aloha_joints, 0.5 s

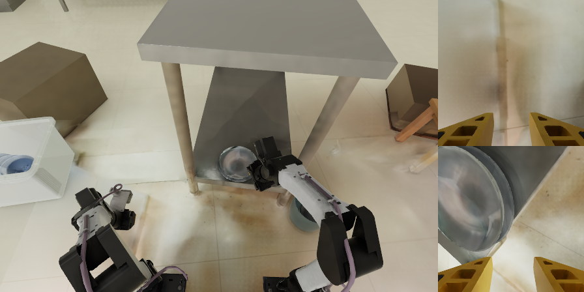R joints 19 91 66 -40 -2 82, 350 -104 310, 38 18 -91, -81 -42 -42, 31. L joints 43 77 36 -35 16 43, 207 368 229, 36 -2 -93, -3 -100 1, 26. Camera -75 19 1036, 62 2 -79, 3 -100 0
[0.759, 1.343, 0.631, -0.606, 0.273, 0.755, 0.28, 0.324, 1.586, 1.148, -0.707, -0.039, 1.431, 0.33]

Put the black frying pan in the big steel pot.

[0.759, 1.343, 0.631, -0.606, 0.273, 0.755, 0.29, 0.321, 1.600, 1.174, -0.697, -0.050, 1.441, 0.34]
